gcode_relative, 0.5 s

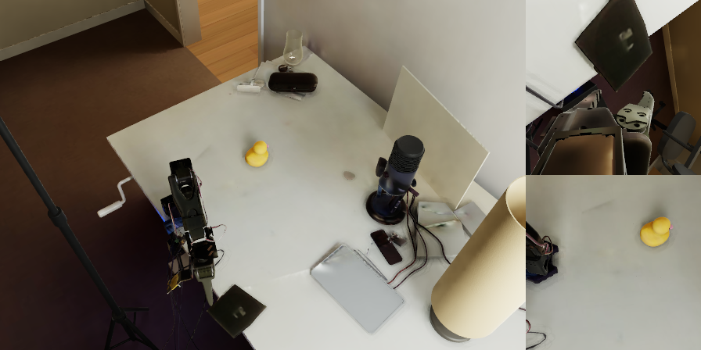R -74 -260 37, -16 -54 -83, -33 -76 56, 49. Camera -221 -714 1097, 33 51 -79, 84 -54 1

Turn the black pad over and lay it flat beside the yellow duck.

G91 G1 X-5.9 Y2.9 Z-0.5 A-3.1 B-0.9 C-3.9 S51.5
